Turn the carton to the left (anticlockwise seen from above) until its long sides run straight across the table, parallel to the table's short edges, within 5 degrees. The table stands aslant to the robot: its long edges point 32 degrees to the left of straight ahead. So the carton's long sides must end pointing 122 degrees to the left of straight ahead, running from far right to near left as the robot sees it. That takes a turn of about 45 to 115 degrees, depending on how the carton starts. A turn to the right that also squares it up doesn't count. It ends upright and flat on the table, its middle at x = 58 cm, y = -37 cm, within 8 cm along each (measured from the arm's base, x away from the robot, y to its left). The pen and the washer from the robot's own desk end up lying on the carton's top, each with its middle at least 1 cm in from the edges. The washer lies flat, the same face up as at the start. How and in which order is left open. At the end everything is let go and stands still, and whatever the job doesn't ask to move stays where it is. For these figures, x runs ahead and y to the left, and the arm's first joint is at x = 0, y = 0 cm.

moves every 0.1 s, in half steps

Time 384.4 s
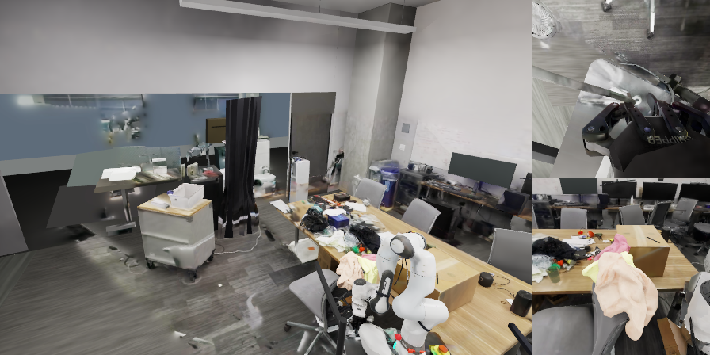C519 R644859550504599491591500542036e690694542

R500500500500500500500
R500500500
hold
hold
hold
R500496498e507498497
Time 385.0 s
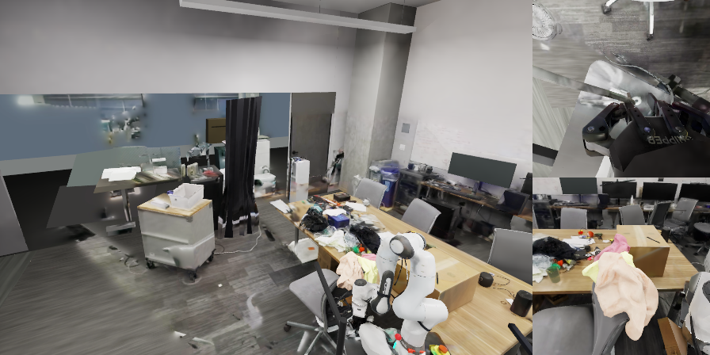C519 R644859550504600492591500542036e689694542

R500492498e508494491
R500490498
R500486500
R502488498502498502500
R504490499506498503500
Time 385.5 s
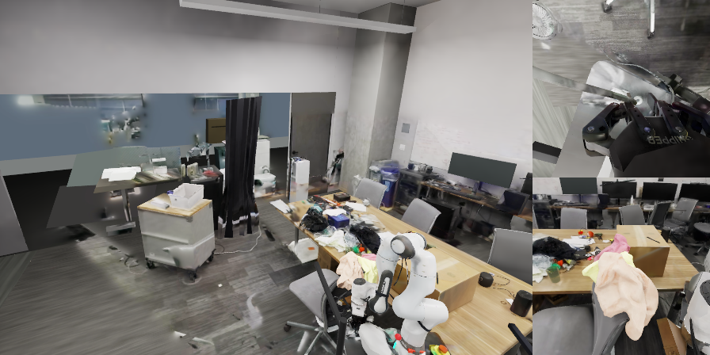C519 R643859550504599491591500541036e689694541

R507492497507500503500
R505492495509500506500
R501490494511500508500
R500490492511500508500
R500488490510502510500e499492484
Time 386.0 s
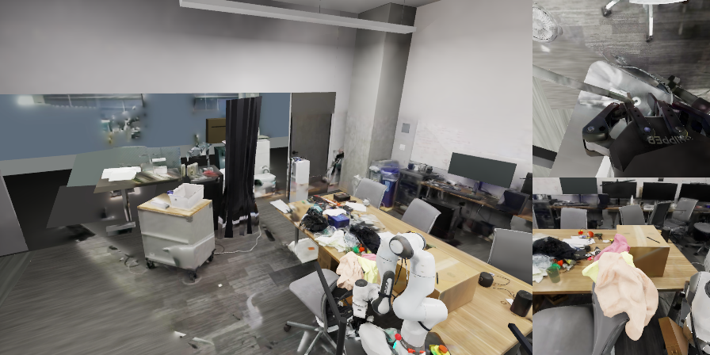C519 R644859551503600494591499542036e688694541

R498488489508502510500e501492484
R498486491506502509500
R495488493505502507500
R493488493503502507500
R491488492503500507500
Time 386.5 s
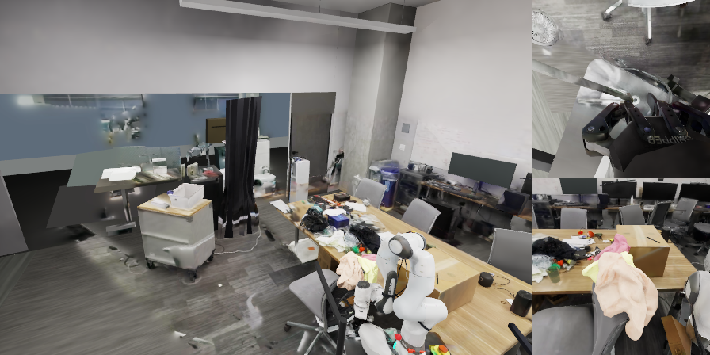C519 R645859550502600497591500541036e688694542

R491486494503500507500
R493486495501500506500
R493486495
R493486495
R493486495
R493486495
R493486495
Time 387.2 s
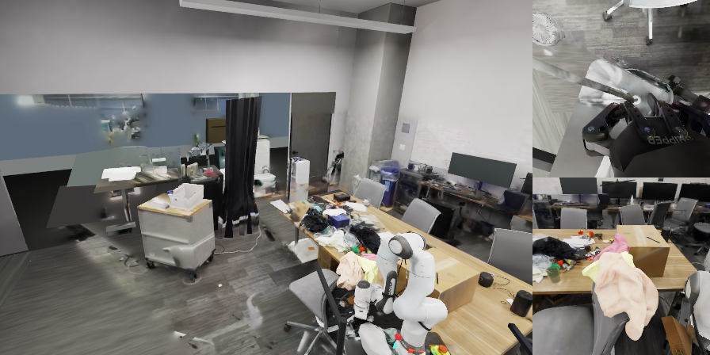C519 R644859550501600497591501541036e688694541

R495488495
R501490494
R503494494
R503496496
R503498496
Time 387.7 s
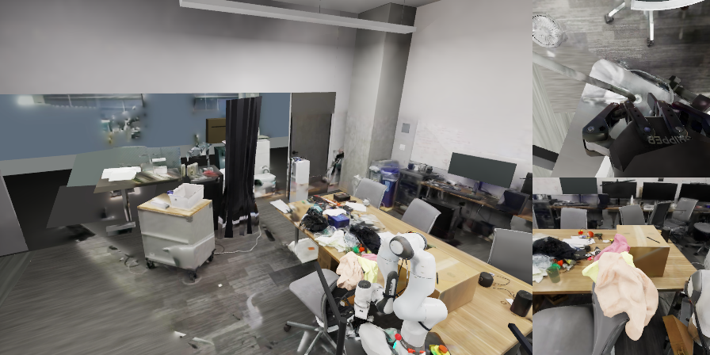C519 R644858550499600498591501541036e688693539

R503500496
R503500496
R503500496
R503500496
R503500496
R503500496
R503500496
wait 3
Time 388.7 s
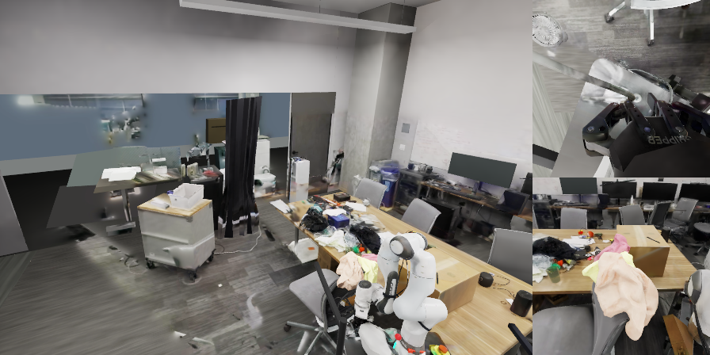C519 R644858549499600497591502541036e688693539

hold
R498502500502500500500
R498506500
R498508500504500499500
R498512502
R495512503
R493514505
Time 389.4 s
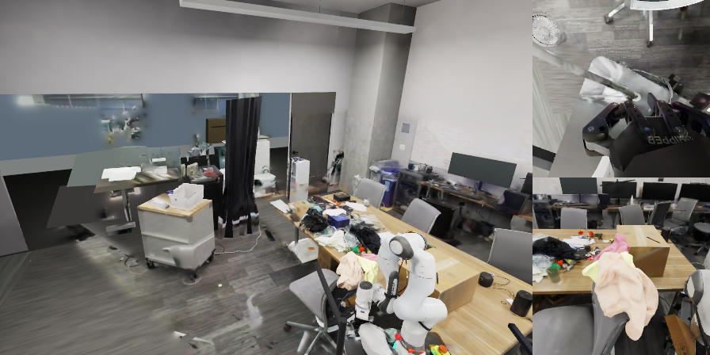C519 R645858549499600499591501541036e688693540

R493516503
R493516503
R491518502
R491520502
R493520503
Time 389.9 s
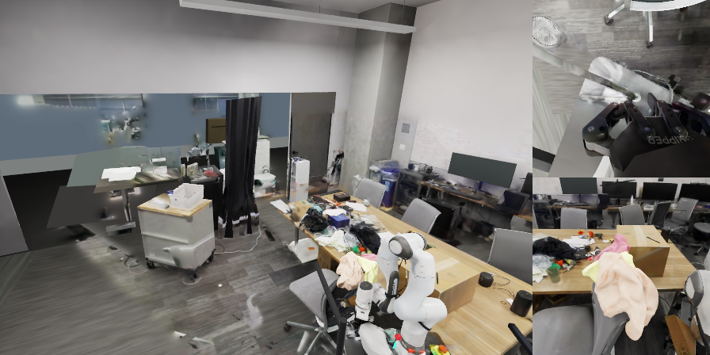C519 R645858549499600500591501541036e688693540

R493520503
R493522503
R493522503
R493522503
R495522505
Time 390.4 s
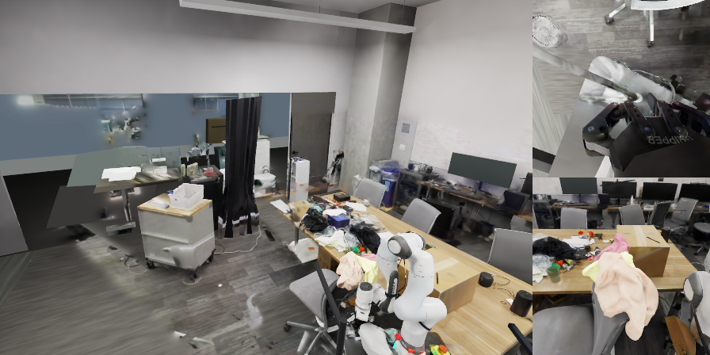C519 R644859549499600499591502541036e687695542

R495520505
R500500500500500500500
hold
hold
hold
